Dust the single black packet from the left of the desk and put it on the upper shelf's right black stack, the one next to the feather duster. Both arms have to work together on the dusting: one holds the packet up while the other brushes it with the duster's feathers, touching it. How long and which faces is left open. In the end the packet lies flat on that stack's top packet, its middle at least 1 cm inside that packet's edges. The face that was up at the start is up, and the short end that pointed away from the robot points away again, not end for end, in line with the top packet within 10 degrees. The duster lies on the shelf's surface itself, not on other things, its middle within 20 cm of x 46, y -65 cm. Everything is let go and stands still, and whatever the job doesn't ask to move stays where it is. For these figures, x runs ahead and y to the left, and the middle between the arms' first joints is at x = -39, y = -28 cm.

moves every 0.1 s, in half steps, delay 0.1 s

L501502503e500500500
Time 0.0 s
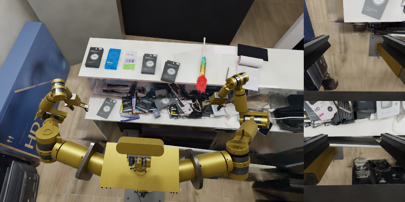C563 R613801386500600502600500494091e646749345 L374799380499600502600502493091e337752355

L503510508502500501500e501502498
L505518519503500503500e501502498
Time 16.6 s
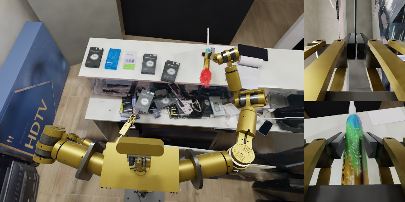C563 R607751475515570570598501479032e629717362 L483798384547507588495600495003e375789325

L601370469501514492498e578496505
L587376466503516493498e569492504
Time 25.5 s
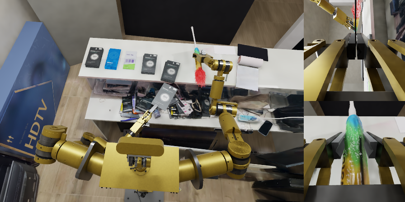C563 R594762485499564577600502499032e601745361 L511757373562500579500600499003e399787326

R551550501494504498490e505516493
R520522499e503506499
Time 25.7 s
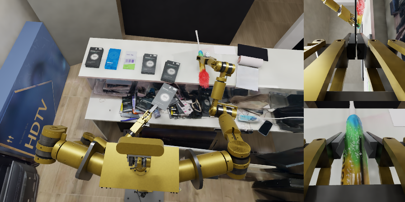C563 R601770486502566575600500497032e602748360 L511757373562500579500600499003e399787326

R504504500
hold
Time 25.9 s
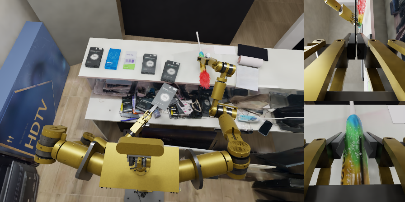C563 R603771486502566575600500497032e602748360 L511757373562500579500600499003e399787326

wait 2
L510506508501500503498e503496508
L531518536500500506498e518484526
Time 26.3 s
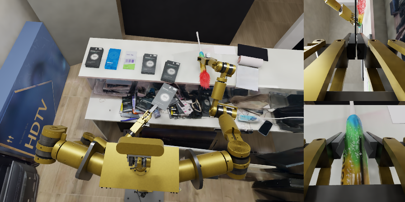C563 R603771486502566575600500497032e602748360 L511758373561501579499600500003e399786327

L554530575500496511498e535470546
L566532616497492512498e551452561
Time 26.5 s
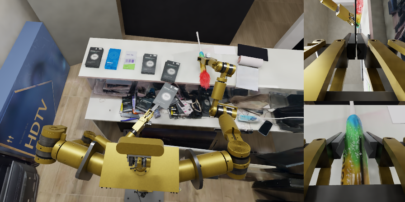C563 R603771486502566575600500497032e602748360 L515761378561503579496600499003e401784330

L564528648494486510498e561438569
L546514671491482507498e563428570
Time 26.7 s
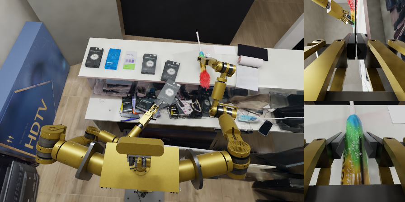C563 R603771486502566575600500497032e602748360 L522766391558508581492600496003e407779336

L531498671487480501498e559424562
L512488655486478497498e553426551
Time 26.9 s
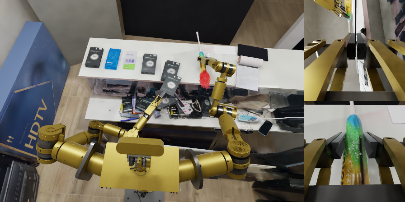C563 R603771486502566575600500497032e602748360 L526769409552514584490599490002e413772343

L502480619489482496498e541438538
L500480571493490495498e523460522
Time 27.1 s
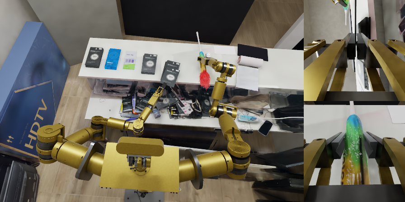C563 R603771486502566575600500497032e602748360 L527769424546518587492598484002e417765348

L502486529e510484508
L500496506
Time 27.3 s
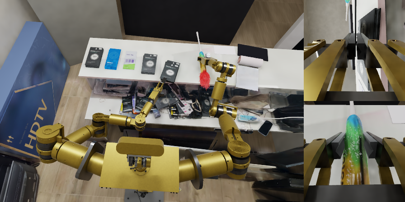C563 R603771486502566575600500497032e602748360 L527766431543518588494598483002e419762350

hold
hold
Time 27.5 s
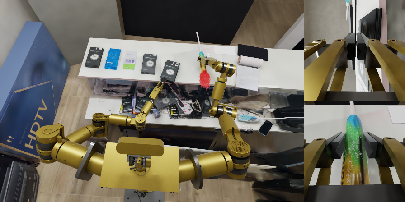C563 R603771486502566575600500497032e602748360 L527766431543518588494598482002e419762350

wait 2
R500510500 L498510499
R500520500 L499520497
R500526500 L499524497
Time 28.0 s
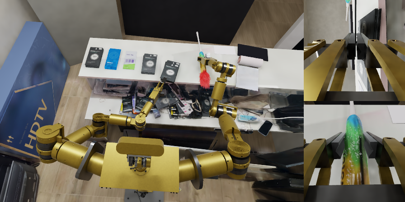C563 R603773486502566575600500497032e602749359 L527767430543518588495598482002e419762349

R498526499 L498522499
R498522499 L499512502497500501514e497488514
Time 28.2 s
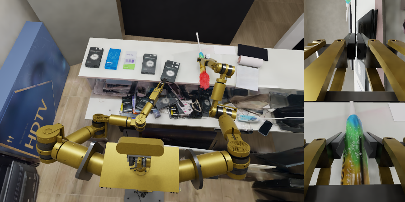C563 R603774486502566575600500497032e602750359 L528769430544518588495598482002e419763349

R501520498 L500504504495500502510e499480519
R501518498 L502494507491502505519
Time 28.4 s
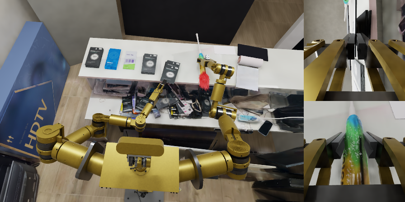C563 R603777486502566575600500497032e602751358 L528771430544521587494598480008e419762350

R500516500 L502502507483500506512
R500508500500500500531 L503506508474500507512
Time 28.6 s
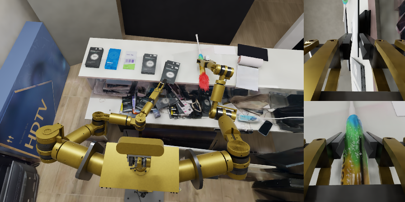C563 R603778486502566575600500497032e602752358 L527772431543526586491597476018e420759352

R498502499500500500531 L507512505468500509506
R500500500500500500527 L506510502469500507506e521438528
